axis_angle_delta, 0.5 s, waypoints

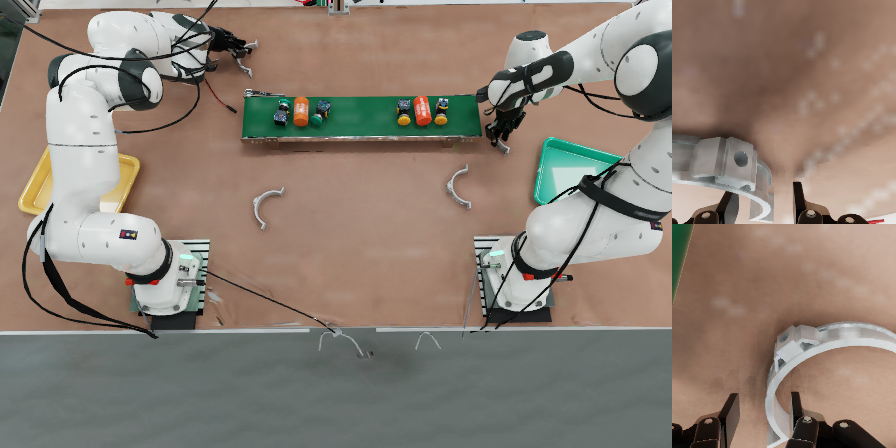R 396 -534 29, -31 -14 -94, 45 -89 -1, 42. L 802 341 20, 41 -59 -70, 82 57 1, 42. Camera -178 14 1068, 27 0 -96, -1 -100 -1

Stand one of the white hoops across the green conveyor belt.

right position: 0.3 -0.3 -0.9; rotation: -0.56 -0.06 -0.83 1.7; gripper: 4.2
left position: 0.0 0.0 -0.1; rotation: 0.39 0.89 0.22 0.8; gripper: 4.2
